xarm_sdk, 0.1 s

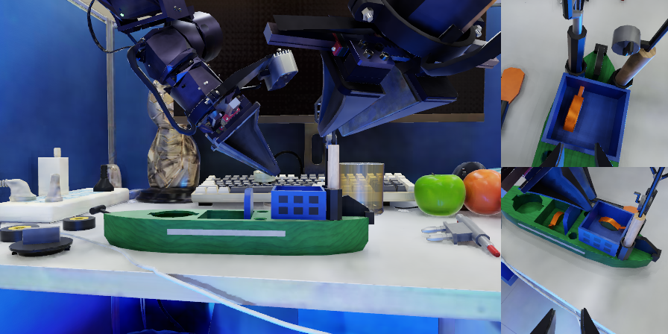R 256 -83 131, 75 30 -58, 38 -93 0, 17. L 406 -37 94, 3 -69 -72, -98 -15 10, 20. Camera -33 -16 111, 100 0 -4, 0 -100 0
right.set_servo_cartesian([255.8, -83.0, 130.6, 179.6, -54.4, 22.4])
right.set_gripper_position(164)
left.set_servo_cartesian([405.8, -36.6, 94.3, 172.2, -43.0, -76.1])
left.set_gripper_position(196)

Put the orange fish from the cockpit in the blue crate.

right.set_servo_cartesian([255.7, -82.9, 130.7, 179.6, -54.4, 22.5])
right.set_gripper_position(155)
left.set_servo_cartesian([405.4, -25.7, 95.1, 168.7, -38.0, -57.3])
left.set_gripper_position(205)
